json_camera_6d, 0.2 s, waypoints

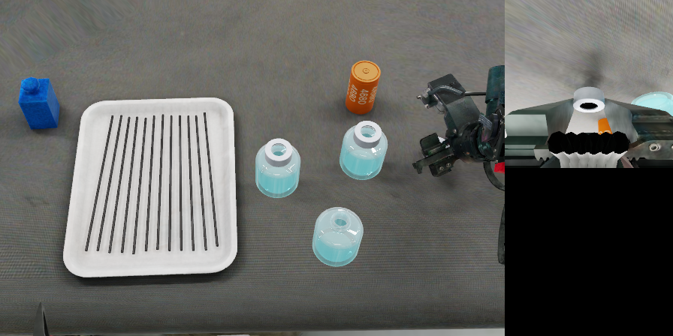R 291 -31 1038, -25 3 97, -89 39 -25, 39. L -267 155 692, 1 -78 63, -100 1 4, 87. Camera 879, 0 -55 -83
{"right": {"position": [0.291, -0.031, 1.038], "rotation": [0.381, 0.922, 0.067, -0.890, 0.385, -0.245], "gripper": 0.039}, "left": {"position": [-0.267, 0.155, 0.692], "rotation": [0.037, 0.628, 0.777, -0.999, 0.014, 0.036], "gripper": 0.087}}

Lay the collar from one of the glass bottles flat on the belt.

{"right": {"position": [0.292, -0.027, 1.045], "rotation": [0.381, 0.922, 0.069, -0.889, 0.386, -0.245], "gripper": 0.028}, "left": {"position": [-0.267, 0.155, 0.692], "rotation": [0.037, 0.628, 0.777, -0.999, 0.014, 0.036], "gripper": 0.087}}
